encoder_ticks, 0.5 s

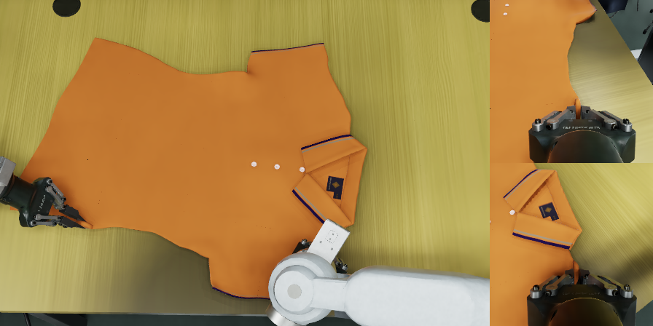R joints 4 52 -78 112 133 28 80, 418 -176 21, 37 -24 -90, -54 -84 1, 9. L joints -4 -36 74 -60 -36 -21 68, 468 275 18, -15 -59 -79, -97 24 1, 9. Camera 155 -30 1142, 36 0 -93, 1 -100 0
2089,2639,1157,3326,3563,2367,2962,9,2006,1640,2888,1369,1637,1807,2825,9

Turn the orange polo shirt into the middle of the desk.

2178,2618,1147,3330,3623,2277,2923,46,1967,1712,2877,1190,1623,1973,2752,46
